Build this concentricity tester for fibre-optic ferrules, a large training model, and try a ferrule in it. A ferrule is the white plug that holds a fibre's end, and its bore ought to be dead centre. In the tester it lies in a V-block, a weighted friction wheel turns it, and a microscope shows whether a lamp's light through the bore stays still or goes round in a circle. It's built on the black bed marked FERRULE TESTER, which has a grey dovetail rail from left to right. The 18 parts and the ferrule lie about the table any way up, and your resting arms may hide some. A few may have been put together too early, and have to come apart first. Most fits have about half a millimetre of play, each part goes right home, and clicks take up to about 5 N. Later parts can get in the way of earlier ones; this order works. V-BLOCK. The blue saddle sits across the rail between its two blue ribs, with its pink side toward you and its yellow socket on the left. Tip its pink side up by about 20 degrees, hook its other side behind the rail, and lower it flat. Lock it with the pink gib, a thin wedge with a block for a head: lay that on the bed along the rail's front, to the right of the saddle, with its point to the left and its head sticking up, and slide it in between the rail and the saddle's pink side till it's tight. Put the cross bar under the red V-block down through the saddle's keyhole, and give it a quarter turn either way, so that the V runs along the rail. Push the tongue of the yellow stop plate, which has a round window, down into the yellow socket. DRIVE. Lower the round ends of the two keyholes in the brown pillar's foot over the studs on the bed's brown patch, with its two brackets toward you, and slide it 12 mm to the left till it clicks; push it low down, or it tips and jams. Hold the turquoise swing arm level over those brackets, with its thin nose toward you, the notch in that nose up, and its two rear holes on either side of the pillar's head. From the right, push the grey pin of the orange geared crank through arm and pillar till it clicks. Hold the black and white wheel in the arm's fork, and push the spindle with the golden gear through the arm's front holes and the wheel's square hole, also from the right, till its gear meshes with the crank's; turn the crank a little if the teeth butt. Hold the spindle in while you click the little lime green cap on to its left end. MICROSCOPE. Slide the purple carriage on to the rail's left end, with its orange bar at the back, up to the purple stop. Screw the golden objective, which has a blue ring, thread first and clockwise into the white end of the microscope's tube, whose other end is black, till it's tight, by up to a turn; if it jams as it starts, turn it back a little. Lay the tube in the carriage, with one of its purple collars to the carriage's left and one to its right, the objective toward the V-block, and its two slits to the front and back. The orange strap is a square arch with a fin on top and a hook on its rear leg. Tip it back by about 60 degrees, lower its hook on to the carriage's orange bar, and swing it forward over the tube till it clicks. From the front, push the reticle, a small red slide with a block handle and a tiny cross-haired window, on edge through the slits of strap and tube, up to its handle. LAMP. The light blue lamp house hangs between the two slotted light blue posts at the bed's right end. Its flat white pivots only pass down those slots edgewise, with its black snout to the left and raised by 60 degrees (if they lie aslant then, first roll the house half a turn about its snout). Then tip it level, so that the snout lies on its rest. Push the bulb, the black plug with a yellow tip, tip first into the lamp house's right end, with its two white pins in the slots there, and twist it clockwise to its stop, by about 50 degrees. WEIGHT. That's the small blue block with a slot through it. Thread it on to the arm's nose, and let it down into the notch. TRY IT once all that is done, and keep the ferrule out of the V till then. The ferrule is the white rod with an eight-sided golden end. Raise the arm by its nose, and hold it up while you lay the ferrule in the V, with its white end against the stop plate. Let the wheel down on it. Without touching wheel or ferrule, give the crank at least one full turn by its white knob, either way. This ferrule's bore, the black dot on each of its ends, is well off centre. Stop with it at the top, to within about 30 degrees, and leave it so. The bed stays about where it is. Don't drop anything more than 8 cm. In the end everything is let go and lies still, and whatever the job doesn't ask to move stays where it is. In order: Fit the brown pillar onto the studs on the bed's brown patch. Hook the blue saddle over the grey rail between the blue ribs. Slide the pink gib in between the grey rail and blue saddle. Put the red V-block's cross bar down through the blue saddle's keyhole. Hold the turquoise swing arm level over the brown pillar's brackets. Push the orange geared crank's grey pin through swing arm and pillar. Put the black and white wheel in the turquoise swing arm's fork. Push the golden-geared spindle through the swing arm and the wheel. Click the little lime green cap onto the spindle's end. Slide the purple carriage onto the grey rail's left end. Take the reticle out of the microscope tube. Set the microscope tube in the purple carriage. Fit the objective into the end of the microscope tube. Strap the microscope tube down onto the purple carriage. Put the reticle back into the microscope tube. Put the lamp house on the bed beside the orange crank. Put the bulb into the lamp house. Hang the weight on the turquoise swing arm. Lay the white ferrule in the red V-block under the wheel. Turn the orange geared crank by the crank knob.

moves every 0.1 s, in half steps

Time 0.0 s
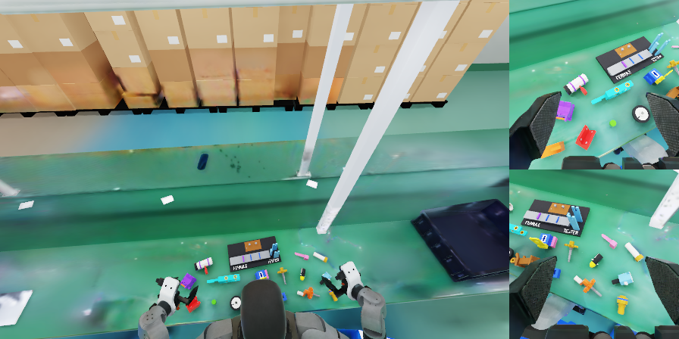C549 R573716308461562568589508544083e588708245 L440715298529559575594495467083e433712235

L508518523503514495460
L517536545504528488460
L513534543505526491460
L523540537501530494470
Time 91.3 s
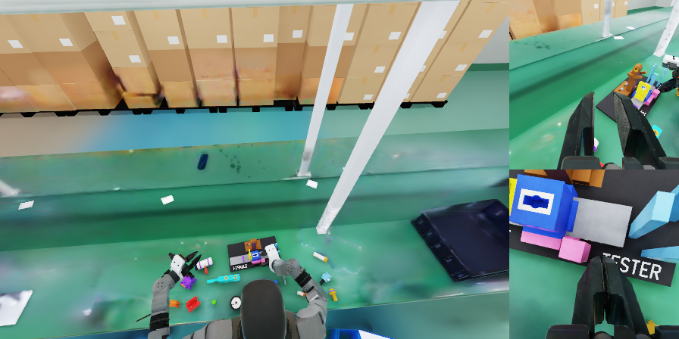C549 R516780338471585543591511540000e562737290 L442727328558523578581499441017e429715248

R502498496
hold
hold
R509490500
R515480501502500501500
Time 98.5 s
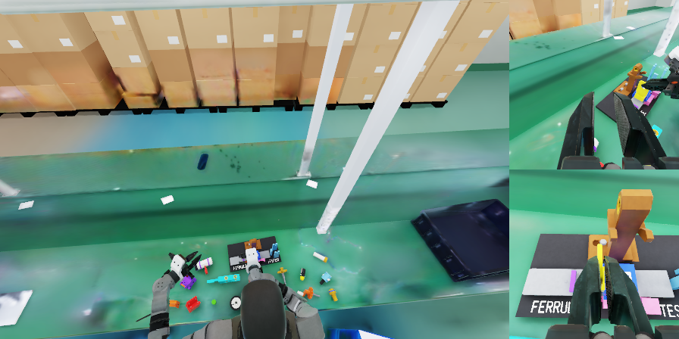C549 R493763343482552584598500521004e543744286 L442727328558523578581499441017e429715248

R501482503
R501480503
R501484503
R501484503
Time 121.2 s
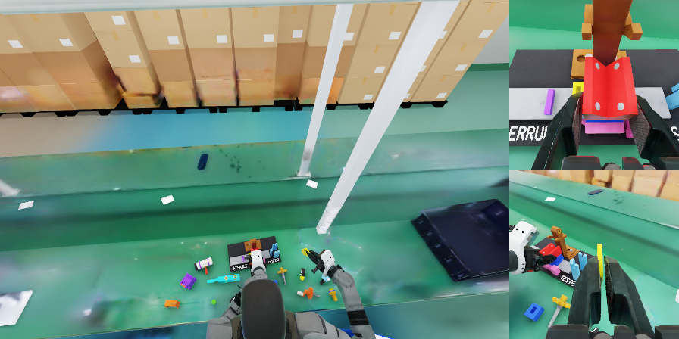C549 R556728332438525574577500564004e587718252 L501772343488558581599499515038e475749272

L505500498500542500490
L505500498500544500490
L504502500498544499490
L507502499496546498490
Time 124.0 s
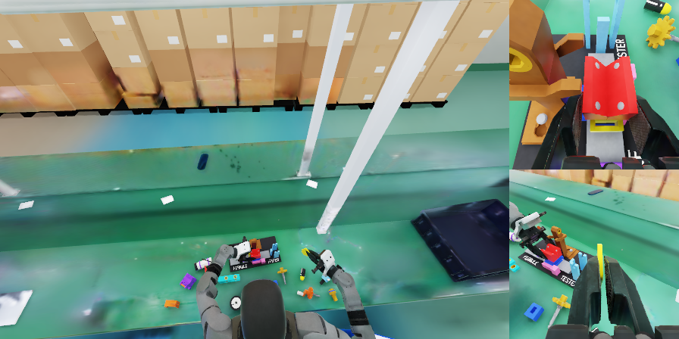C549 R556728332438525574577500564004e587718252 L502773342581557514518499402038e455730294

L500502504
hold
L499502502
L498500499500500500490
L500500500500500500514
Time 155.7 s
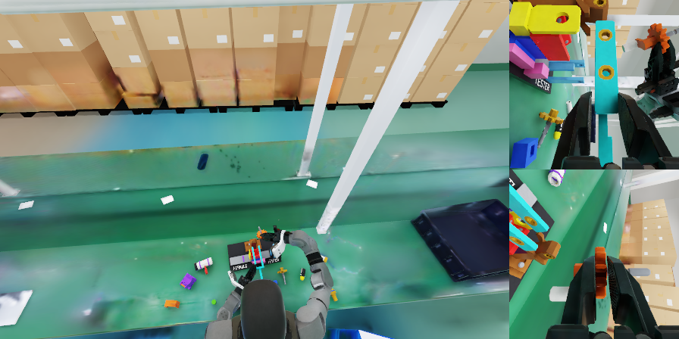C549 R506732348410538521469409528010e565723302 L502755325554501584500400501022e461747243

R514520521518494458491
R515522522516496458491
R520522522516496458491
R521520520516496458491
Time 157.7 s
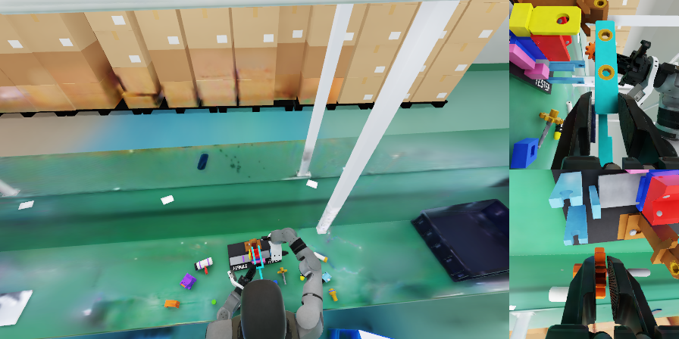C549 R520759353488596527401492486010e553711311 L502755325554501584500400501022e465748242

R487488511510492490492
R487488511510492490491
R487486511509492491491
R487482511509496496491
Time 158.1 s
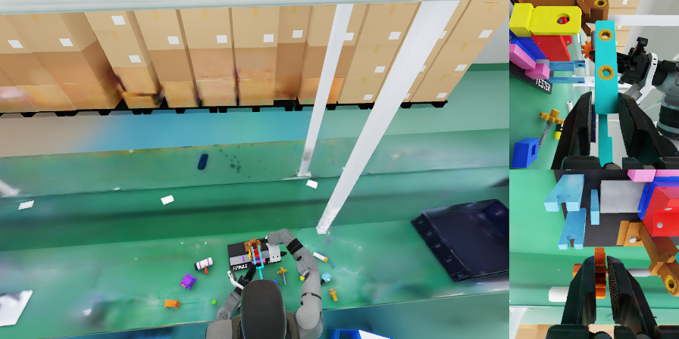C549 R519761352493596528402499481010e551711311 L502755325554501584500400501022e465748242

R491480513506498501491
R491478513507500504492
R492478514507502504491
R490476515507502504491
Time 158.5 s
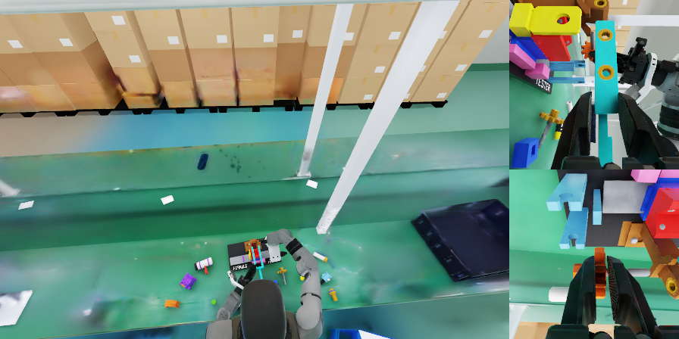C549 R519761353495596529402500480010e550711311 L502755325554501584500400501022e465748242

R492478514506502506491
R494482511
R494488506
R495492504
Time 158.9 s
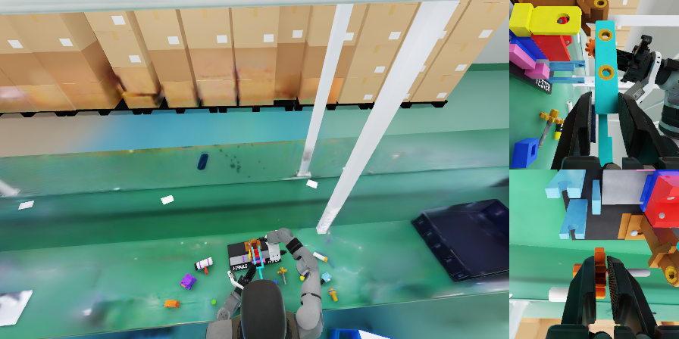C549 R519759354494595531402500481010e550710311 L502755325554501584500400501022e465748242

R498494504
hold
hold
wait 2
L498502508
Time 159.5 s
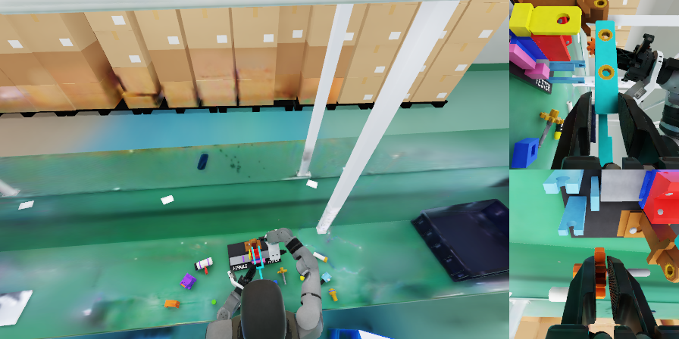C549 R518758354493595531402499481010e550710312 L502755325554501584500400501022e465748242

L494502515
L493504517
L496502512
L497502510
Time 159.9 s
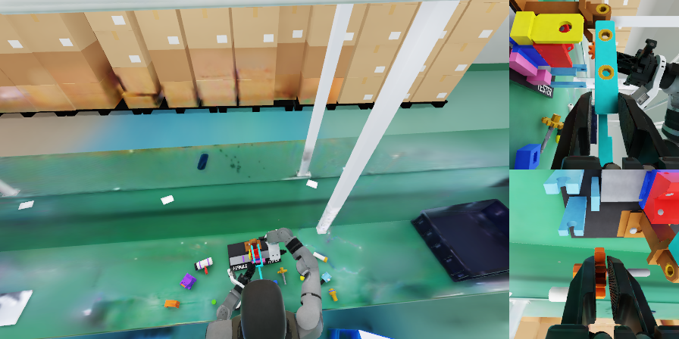C549 R518758354493595531402499481010e550710312 L501756327554501584501400501022e465749244

L496500512
L495500513
L492500514
L493500512e511504508
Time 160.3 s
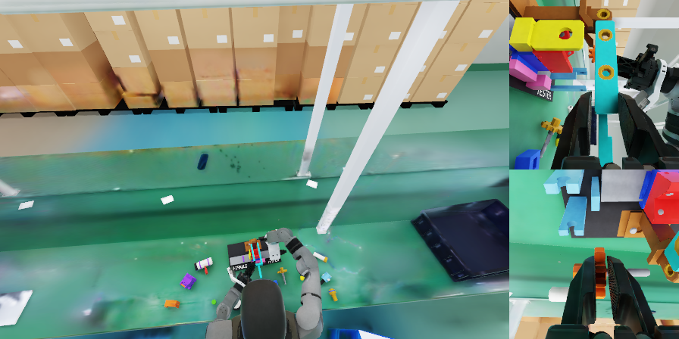C549 R518758354493595531402499481010e550710312 L500756329554501584501400501022e465749246

L496500507e512504504
L498500504
hold
hold
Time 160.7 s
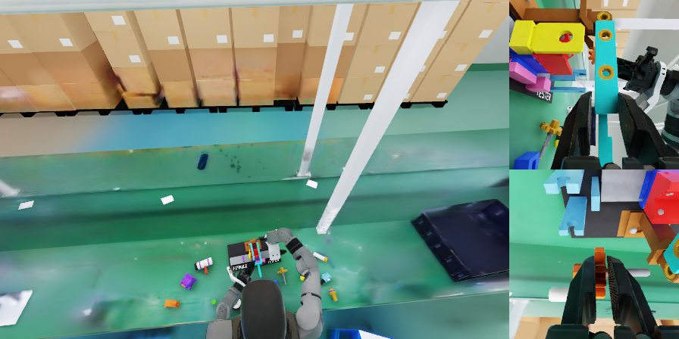C549 R518758354493595531402499481010e550710312 L500756330554501584500400501022e466749246

hold
L499500502
L496498503
L498498504
L497498505
L498498508
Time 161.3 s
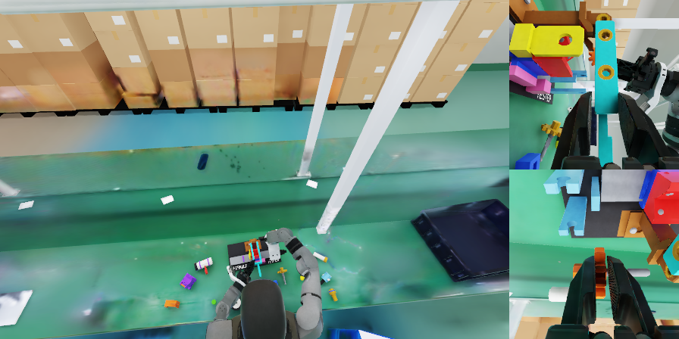C549 R518758354493595531402499481010e550710312 L500756330554501584501400501022e466750247

L497500510
L498498512
L498498512
L495498513e511504513
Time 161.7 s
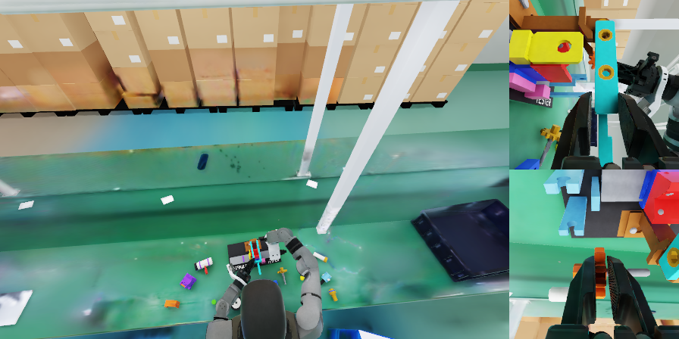C549 R518758354493595531402499481010e550710312 L499756332554501584501400501022e466750249

L495500513e512504511
L496500512
L497502510
L497500510
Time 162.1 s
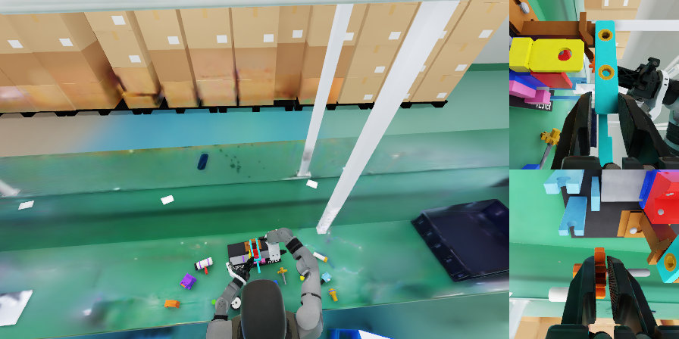C549 R518758354493595531402499481010e550710312 L499756334554501584501400501022e467750251

L498498512
L498498512
L499498511
L499500511
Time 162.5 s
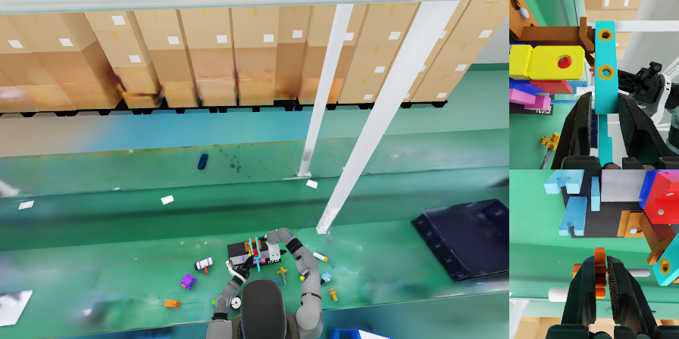C549 R518758354493595531402499481010e550710312 L498756336554502584502400501022e467751252

L498500512
L497500510e512502511
L497498505e512502507
hold
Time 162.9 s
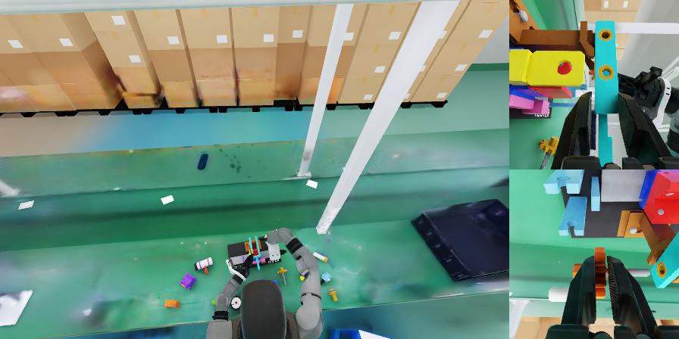C549 R518758354493595531402499481010e550710312 L498756337554501584500400501022e468751254

hold
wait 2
L501498503501500498490
hold
hold
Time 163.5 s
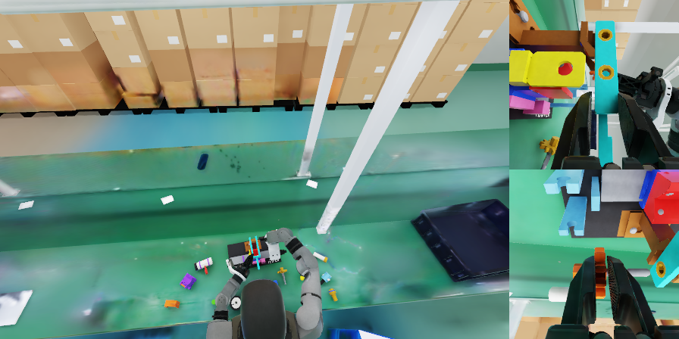C549 R518758354493595531402499481010e550710312 L498756338554501584500400501022e468751254

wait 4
R495500497498500499492
R491500495496500498492
R488502493
R484504491495500497492
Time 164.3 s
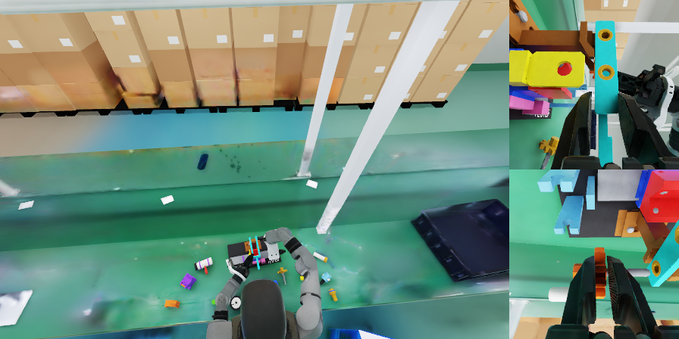C549 R517758354494595531402500481010e549709312 L498756338554501584500400501022e468751254

R490504493
R494502494
R499502497
R499502497
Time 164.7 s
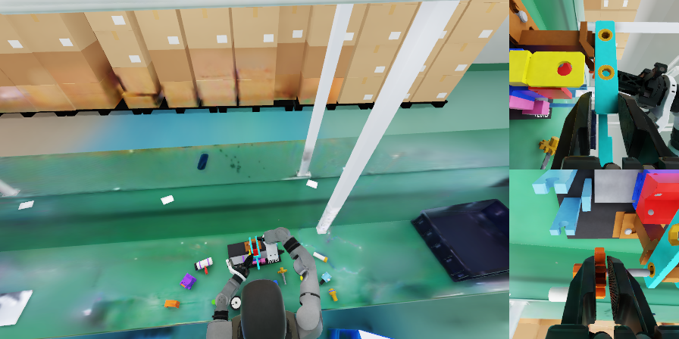C549 R516758354495595530402500481010e548709312 L498756338554501584500400501022e468751254

R499502497
R497502496
R497502496
hold
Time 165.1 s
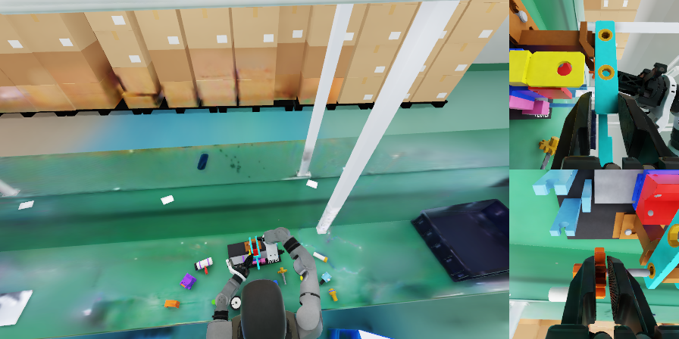C549 R516758354495595529402500481010e548709312 L498756338554501584500400501022e468751254

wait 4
R501502498
R498502499
R495502497
R494502499
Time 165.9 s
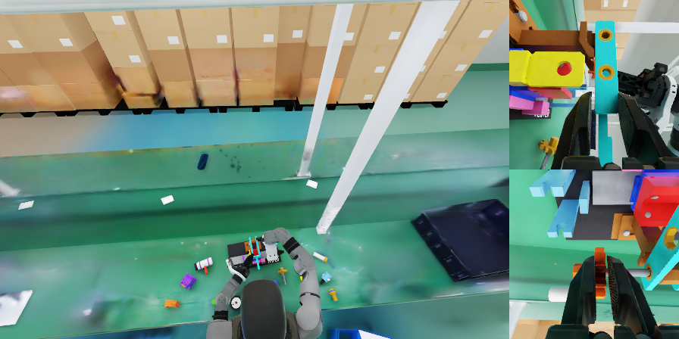C549 R516758353494595529402500481010e547710312 L498756338554501584500400501022e468751254

R492500498
R488500498
R488500498
R486500497
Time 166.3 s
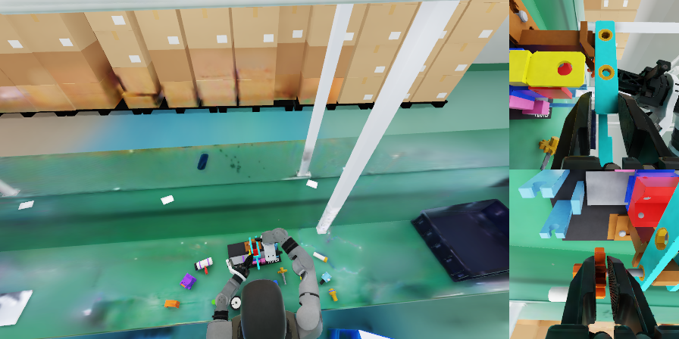C549 R514758353495595529402500481010e546710312 L498756338554501584500400501022e468751254

R488498498
R488498498
R486498497
R482500495
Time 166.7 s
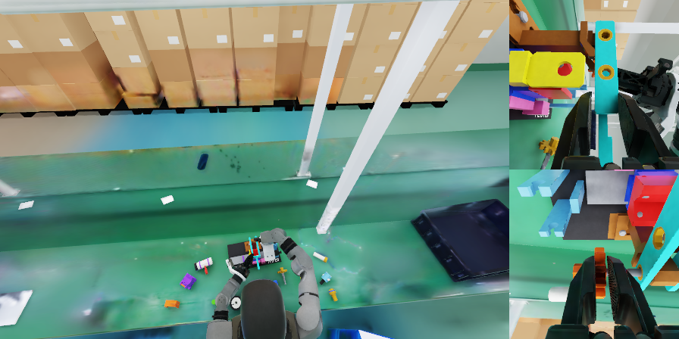C549 R513758353497595530402502482010e545710312 L498756338554501584500400501022e468751254

R480500496
R478500495
R476500494497496505491
R500500500500500500492
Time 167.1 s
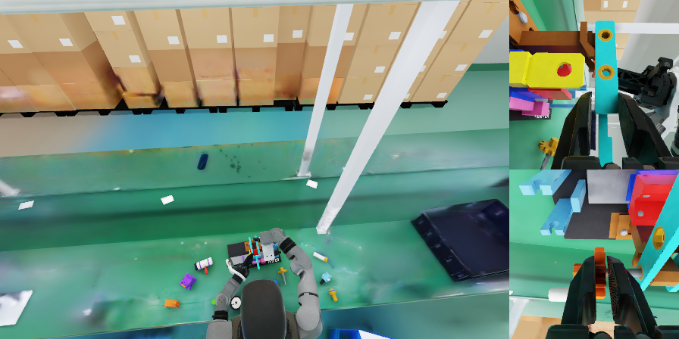C549 R513758353499595530402505483010e544709312 L498756338554501584500400501022e468751254

hold
R495500497
R495500497
R495502497
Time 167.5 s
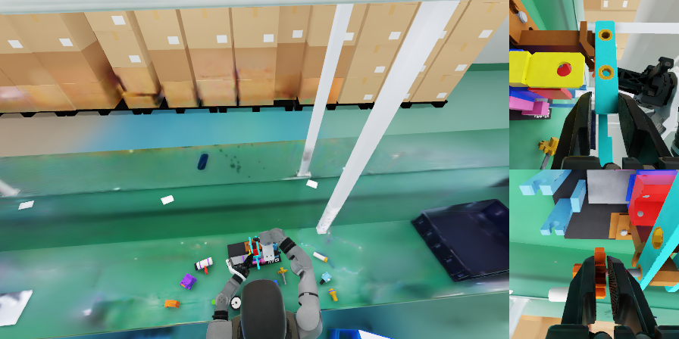C549 R513758353499595530402505482010e545709312 L498756338554501584500400501022e468751254

R496502500
R496502500
R497502496496498507492
R498502495494496511492
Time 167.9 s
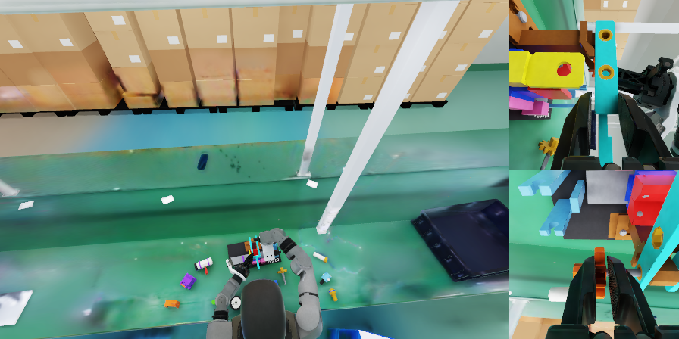C549 R513758353497596529402503482010e545709312 L498756338554501584500400501022e468751254

R498502495495496509492
R498500495497496505492
R493500496
R488498496
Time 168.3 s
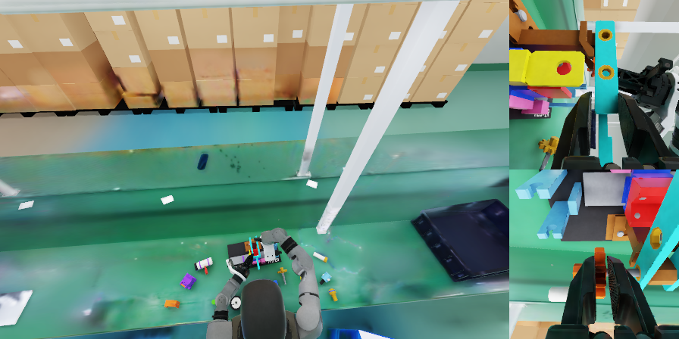C549 R513758353494596528402500482010e546709312 L498756338555501584500400501022e468751254

R488500496
R484500496
R486498497
R488498496
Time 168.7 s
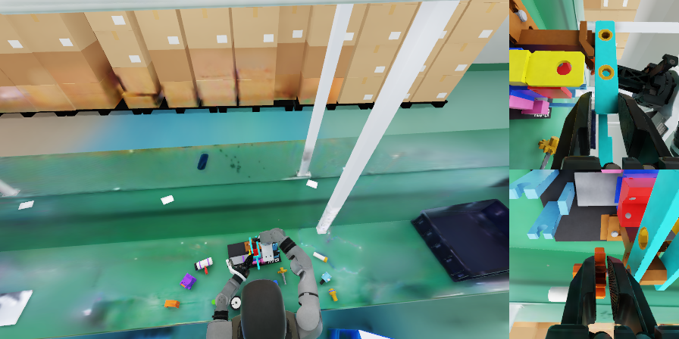C549 R511758352494596528402499481010e544709312 L498756338554501584500400501022e468751254

R490498497
R487500495
R487500495
R485498494
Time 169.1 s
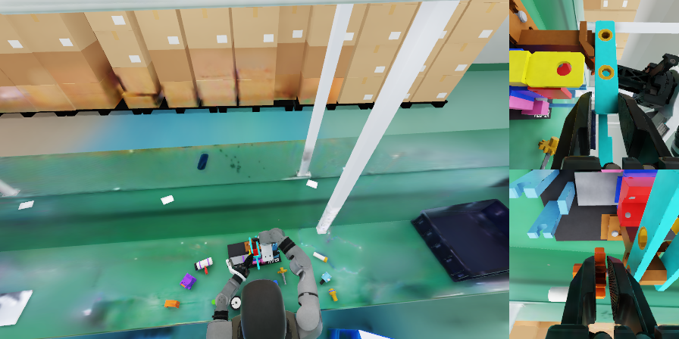C549 R511758352495596528402500482010e544709312 L498756338554501584500400501022e468751254

R483498493498496504492
R485498494
R487498495
R489498494
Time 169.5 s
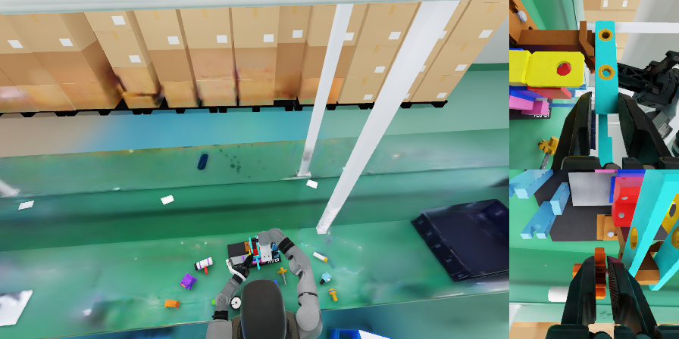C549 R509758352494596528402499482010e543709312 L498756338554500584500400501022e468751254

R491498495
R491498495
R491498495
R493498496
R493498496
R495498497
R496498498
R495498497 L500500500500500500514
R495498497 L500500500500500500511
R496498498 L500500500500500500509
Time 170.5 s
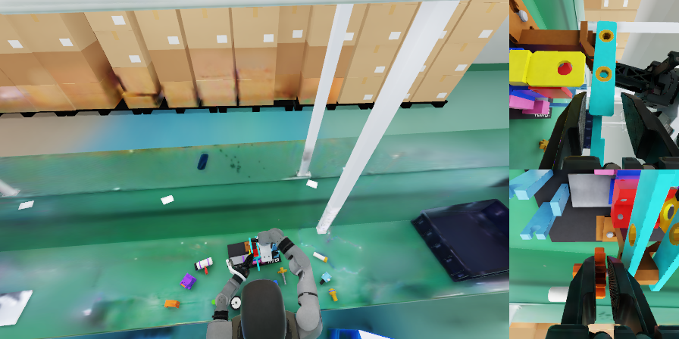C549 R509758352493596527402499481010e543709312 L498756338554501584500400501032e468751254

R496498500
R496498500
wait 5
R496500500
R496500500
R496500498499500502514
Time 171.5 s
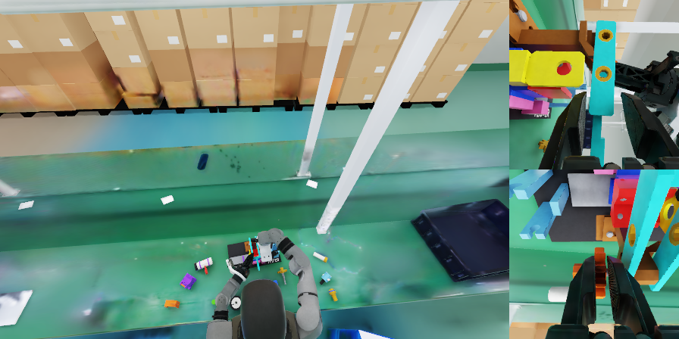C549 R509758352493596527402498480010e543709312 L498756338554501584500400501032e468751254

R496500498499500502508
R500502500500500500505
R506504501
R506504501
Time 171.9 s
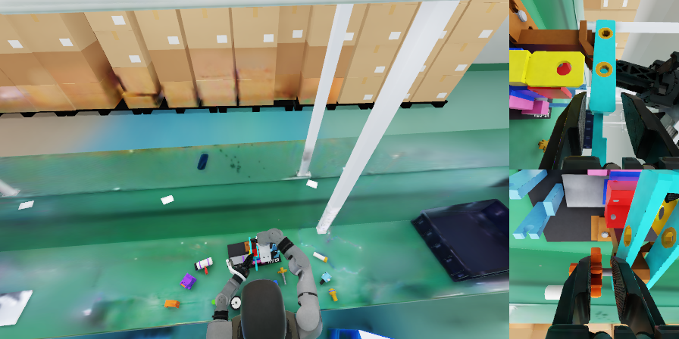C549 R507758351491596527402497479017e543709312 L498756338554501584500400501032e468751254

R504504500
R504504500
R504504500
R504504500
R504502502
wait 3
